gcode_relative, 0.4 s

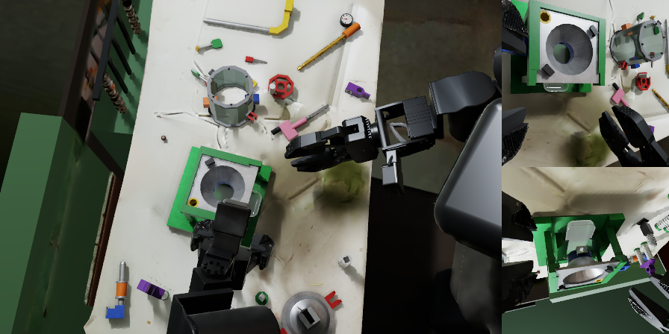R 303 -144 92, 83 37 -42, 49 -10 87, 23. L 372 34 142, 0 -57 -82, -100 0 0, 65. Camera 304 198 1105, 8 -29 -96, -97 -26 0

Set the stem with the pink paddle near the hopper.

T1 G91 G1 X-14.1 Y-24.1 Z0.9 A2.3 B15.5 C-0.8 S30.9
T2 G91 G1 X0.0 Y0.0 Z0.0 A0.0 B0.0 C0.0 S65.5
